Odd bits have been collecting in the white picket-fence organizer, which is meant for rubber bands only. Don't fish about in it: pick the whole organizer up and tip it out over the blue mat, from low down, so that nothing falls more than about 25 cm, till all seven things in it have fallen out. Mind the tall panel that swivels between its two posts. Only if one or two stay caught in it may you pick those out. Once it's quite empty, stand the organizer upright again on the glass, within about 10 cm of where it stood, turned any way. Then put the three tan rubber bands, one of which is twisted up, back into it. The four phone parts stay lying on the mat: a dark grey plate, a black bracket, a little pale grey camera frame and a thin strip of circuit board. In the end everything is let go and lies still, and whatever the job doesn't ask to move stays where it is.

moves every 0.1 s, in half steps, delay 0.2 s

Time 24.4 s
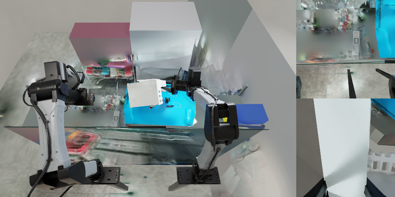C558 R521675388409523534488566426038 L432648342498589546600501502098

R480560480528500501490
R475560484526500498490
R477552488528504499490
R477536490532506499490
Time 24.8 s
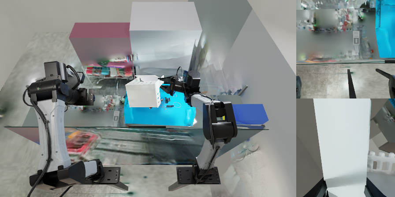C558 R518674388407510537488585448038 L432648342498589546600501502098

R476528494536510497490
R474526498536512497490
R476524502538516498490
R473520506539520496490
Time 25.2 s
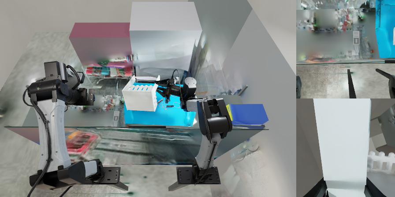C558 R512675385406499533489595470038 L432648342498589546600501502098

R473516510541524494490
R469506511543528490490
R469498513547532488490
R467492513549534487490
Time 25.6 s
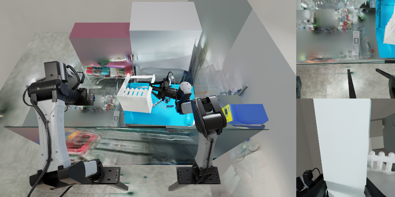C558 R505675382405493529490599492038 L432648342498589546600501502098

R468484515552536485490
R468478515554538483490
R466470515558540483490
R465462513562540482490
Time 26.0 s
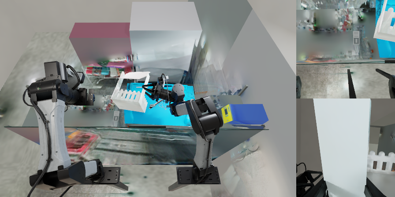C558 R496675379405492530496599514038 L432648342498589546600501502098

R465456511564542482490
R463454511564542480490
R463450511566544480490
R463452513566544480490
